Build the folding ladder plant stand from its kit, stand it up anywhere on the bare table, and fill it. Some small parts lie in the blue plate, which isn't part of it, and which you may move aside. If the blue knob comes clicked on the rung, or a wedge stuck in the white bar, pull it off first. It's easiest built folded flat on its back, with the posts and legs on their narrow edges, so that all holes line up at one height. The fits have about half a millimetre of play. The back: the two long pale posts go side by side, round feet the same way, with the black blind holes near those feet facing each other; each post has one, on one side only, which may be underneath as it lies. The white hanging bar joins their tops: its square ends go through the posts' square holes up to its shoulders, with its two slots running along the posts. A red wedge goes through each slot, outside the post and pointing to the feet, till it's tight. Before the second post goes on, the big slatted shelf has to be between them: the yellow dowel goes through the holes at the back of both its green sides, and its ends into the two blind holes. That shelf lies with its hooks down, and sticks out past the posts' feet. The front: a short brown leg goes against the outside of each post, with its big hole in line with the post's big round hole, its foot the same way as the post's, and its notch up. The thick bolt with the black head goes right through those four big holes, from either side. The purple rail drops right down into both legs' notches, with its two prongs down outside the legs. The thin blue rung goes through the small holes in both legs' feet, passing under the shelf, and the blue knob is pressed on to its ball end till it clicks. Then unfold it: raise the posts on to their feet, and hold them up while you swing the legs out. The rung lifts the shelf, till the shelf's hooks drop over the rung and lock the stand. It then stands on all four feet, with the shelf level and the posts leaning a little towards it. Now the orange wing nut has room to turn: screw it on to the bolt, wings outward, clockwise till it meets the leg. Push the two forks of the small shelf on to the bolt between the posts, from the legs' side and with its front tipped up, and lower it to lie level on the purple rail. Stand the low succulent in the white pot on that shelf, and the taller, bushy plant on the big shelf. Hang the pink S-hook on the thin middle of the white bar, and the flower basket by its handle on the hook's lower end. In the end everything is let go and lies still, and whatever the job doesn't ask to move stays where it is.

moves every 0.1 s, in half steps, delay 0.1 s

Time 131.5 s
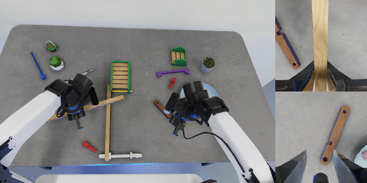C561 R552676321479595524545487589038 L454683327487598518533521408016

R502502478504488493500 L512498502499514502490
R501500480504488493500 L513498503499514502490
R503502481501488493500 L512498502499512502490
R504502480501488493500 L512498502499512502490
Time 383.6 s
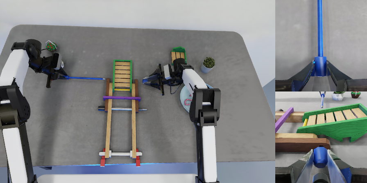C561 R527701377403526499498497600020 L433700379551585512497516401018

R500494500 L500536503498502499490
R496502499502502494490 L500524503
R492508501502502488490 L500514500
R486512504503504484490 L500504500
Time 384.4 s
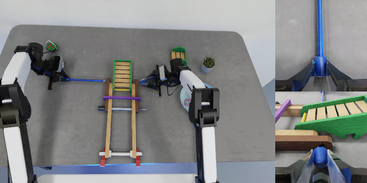C561 R525704376406534500499497600020 L433705379551585512497515401018

R492508504502502488490
R487506503501502490490
R486502504502502494490
R489500504
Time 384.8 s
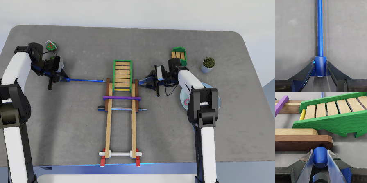C561 R523705376408538500499497600020 L433705379551585512497515401018

R496500505
hold
hold
hold
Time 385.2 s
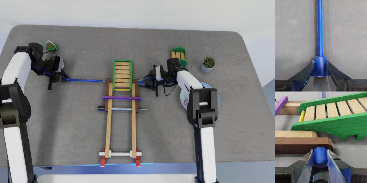C561 R522705376408538500499497600020 L433705379551585512497515401018

hold
hold
hold
hold
hold
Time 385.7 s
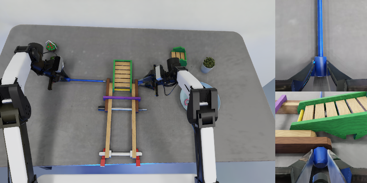C561 R522705377408539501500496600020 L433705379551585512497515401018

hold
L506500499
L510500501
L516500500
L518498500
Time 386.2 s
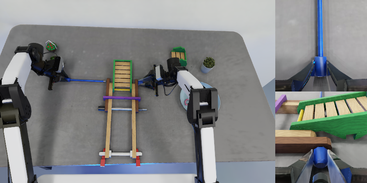C561 R522705377408540501500496600020 L434706379552585512497516401018

L520498501
L518500500
L520498498
L523498498
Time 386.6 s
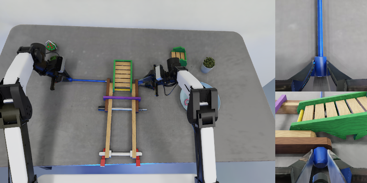C561 R522705377408540501500496600020 L436706379551585512497516401018

L524498499
L520498501
L511500499
L504500498
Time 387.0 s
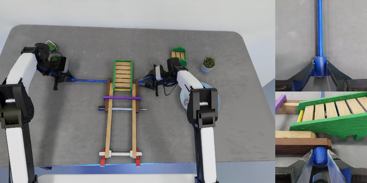C561 R522705377408540501500496600020 L439706379551585512496516401018

hold
hold
L514498499
L527498499
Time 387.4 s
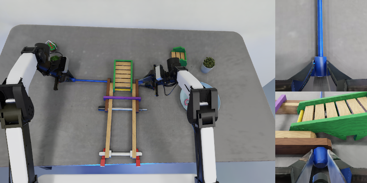C561 R522705377408540501500496600020 L439706379551585512497516401018

L540498499
L547500500
L547500500
L547500500
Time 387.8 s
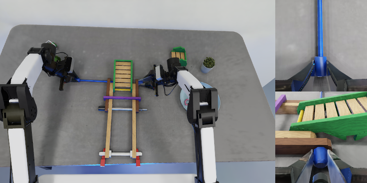C561 R522705377408540501500496600020 L447706379552585512496516401018

L545500499
L544500500
L544500500
L543500499
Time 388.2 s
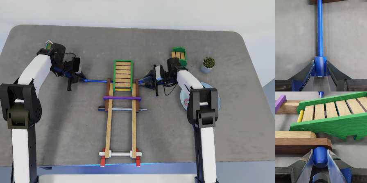C561 R522705377408540501500496600020 L455706379552584511496515401018

L527500499
L523500501
L520500501
L523500501
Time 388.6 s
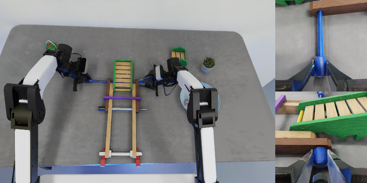C561 R522705377408540501500496600020 L461706378552584511497515401018

L519500503
L514500502
L512500502
L514500502
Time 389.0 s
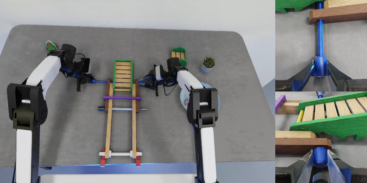C561 R522705377408540501500496600020 L464706378552585511497514401018

L516500503
L513500503
L507500504
L503500503
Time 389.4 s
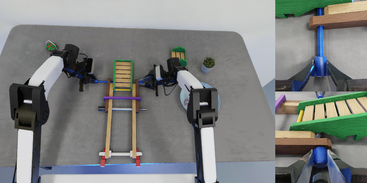C561 R522705377408540501500496600020 L467705378552585511497514401018

hold
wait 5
L497502503
L497502503
L497502503
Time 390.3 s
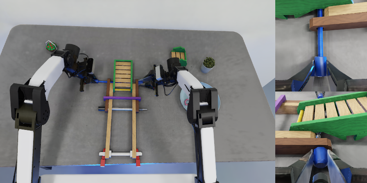C561 R522705377408540501500496600020 L467705378552585511497514401018

L497502503
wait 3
R500498500 L500502500502498501490
R500498500500498500490 L501502498502494501490
L503502497
L503502500
R501506498 L507504501
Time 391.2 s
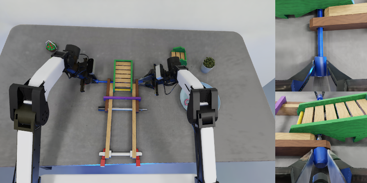C561 R522704377408540501499496600020 L468705378551585513499515401018

R501504498 L512502502
R500504500 L514502502
R500504500 L514502502
R500504500 L516502500
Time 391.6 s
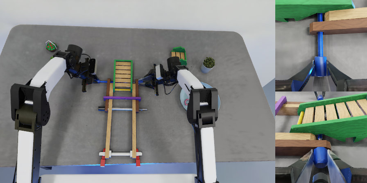C561 R522704377408540501499496600020 L470705378550585513499516401018

R501506498 L514504499
R501506498 L516504500
R501506498 L517504501
R501506498 L514504502
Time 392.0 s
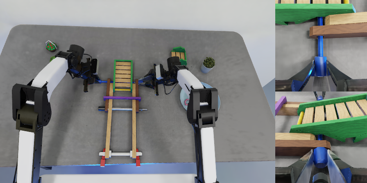C561 R522704377408540501499496600020 L471705378550586513499516401018

R500506497 L507504501
R500506497 L506504499
R500504500 L504504501
L503504500
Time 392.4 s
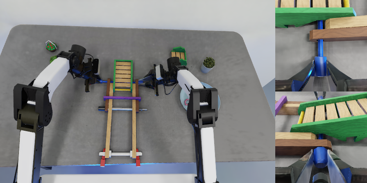C561 R522705376408540501499496600020 L472705378550586513499516401018

L503504500
R500504500 L503504500
R500504500 L503504500
L503504500
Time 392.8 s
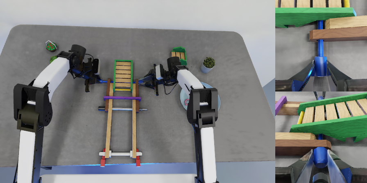C561 R522705377408540501499496600020 L472705378550586513499516401018

L504502501
L504502501
hold
hold
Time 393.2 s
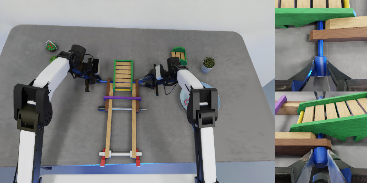C561 R522705377408540501499497600020 L473705378550585513499515401018

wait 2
L506502499
L508502499
L513502500
L516502500
L516500500
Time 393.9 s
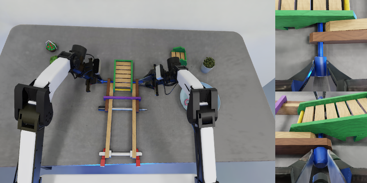C561 R522705377408540501499496600020 L474705378551585513499515401017

L518502500
L517502498
R497500497 L513502497
R497500497 L513502497
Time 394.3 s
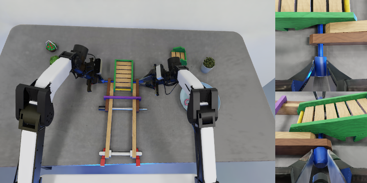C561 R522705377408540501500496600020 L475705378550586513499516401017

R497500497 L513502497
R497500497 L511502499
R497500497 L511502499
R497500497 L511502499
R497500497 L513502497
R497500497 L510502498
R497500497 L511502499
R497500497 L513502497
R497500497 L510502498
L511502499
R498502499 L517502498
L520502498
R501502498 L524502499
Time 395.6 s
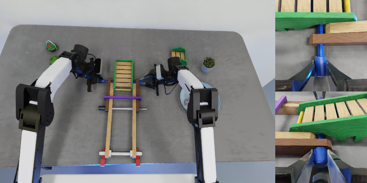C561 R522705377408540501499496600020 L475705378550586513500515401017

L527502499
L521502500498502496490
R498502499 L517502498
L517502498
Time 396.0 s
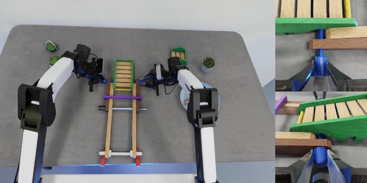C561 R522705377408540501499496600020 L477705378550586513499515401017

L517502498
L517502498
L517502498
L517502498
L517502498
L517502498
L517502498
L517502498
L517502498
L517502498
L517502498
L517502498
R497500497499498502490 L521500497502504494490
R495498496 L524498496501504493490
R493498496 L527498496501504493490
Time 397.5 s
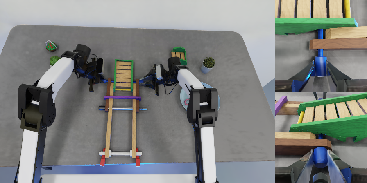C561 R522705377408539501499496600020 L477705378550586513499515401017

R491498495 L531496494502506491490
R487496494500496503490 L534496494501506490490
R485496493 L538494495502506488490
R487496494 L538494495502506488490
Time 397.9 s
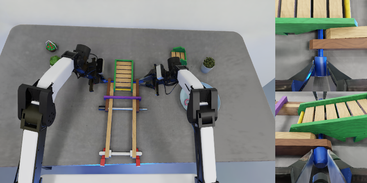C561 R522705377408539500499496600020 L477705378550586513499515401017

R487496494 L536494494501506490490
R487496494 L536494494501506490490
R487496494 L536494494501506490490
R487496494 L534494494501506490490
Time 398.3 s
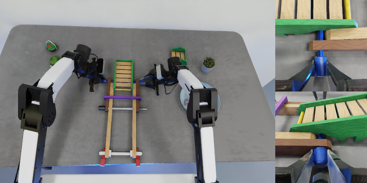C561 R522705377408539500499497600020 L477705378550586513499515401017

R487496494 L531494494501506490490
R490496494 L524494494501506490490
R490496494 L524494494501506490490
R490496494 L524494494501506490490
R488496495 L524494494499506489490
R488496495 L524494494499506489490
R490496494 L524494494498506490490
R490494494 L524494494499506492490
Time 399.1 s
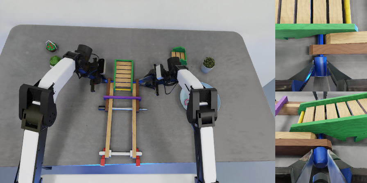C561 R522705377408539500499497600020 L479705378550586513499516401017

R488494495 L524496494501506490490
R488494495 L524494494501506490490
R488494495 L524494494501506490490
R493496496 L517498496499504492490
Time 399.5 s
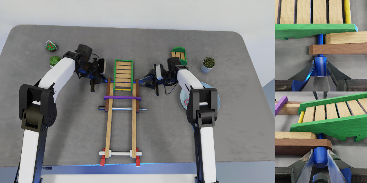C561 R522705377408539500499497600020 L479705378550586513499516401017

R497498497500498500490 L511498496499502494490
L511500496499502494490
R500500500 L508500496
R502500501501500498490 L504502498500500497490
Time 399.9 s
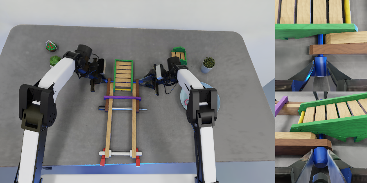C561 R522705377408539500498497600020 L479705378551585513499516401017

R504502501 L498504499498500499490
R509504502501504498490 L493506499497498500490
R509502502 L493506499
R507502504 L494506498
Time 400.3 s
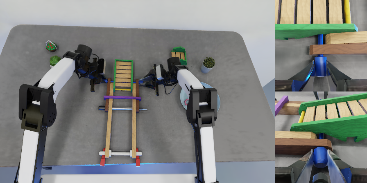C561 R522705377408539500498496600020 L479705379551585513499516401017

R507502504 L494506498
R507502504 L493506499
R507502504 L494506498
R507502504 L494506498
R507502504 L494506498
